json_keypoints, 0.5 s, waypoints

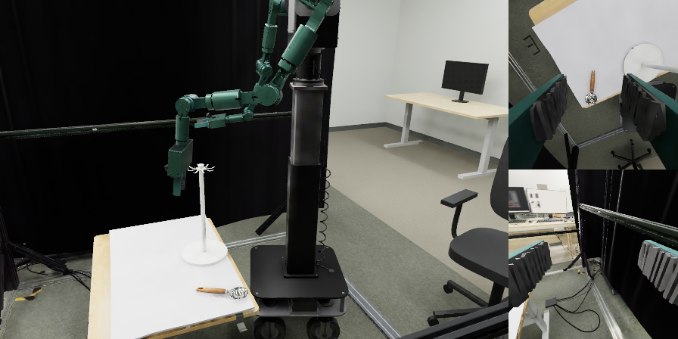R 540 -475 452, 99 -1 -14, -1 -100 1, 80. L 485 453 434, 12 -2 -99, -11 -99 1, 49. Base. Camera 230 1690 957, -1 -94 -34, -100 1 0
{"right": {"points": [421.3, -474.4, 469.3, 540.4, -425.3, 451.3, 539.7, -525.3, 452.5]}, "left": {"points": [471.2, 455.0, 553.4, 481.7, 418.3, 434.6, 489.0, 486.7, 434.0]}, "base": [0.0, 0.0, 0.000]}

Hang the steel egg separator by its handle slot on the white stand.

{"right": {"points": [424.5, -474.8, 444.0, 544.4, -425.9, 433.1, 543.6, -525.9, 434.4]}, "left": {"points": [475.4, 453.7, 533.6, 477.5, 418.0, 414.0, 485.4, 485.9, 413.4]}, "base": [0.0, 0.0, -0.001]}
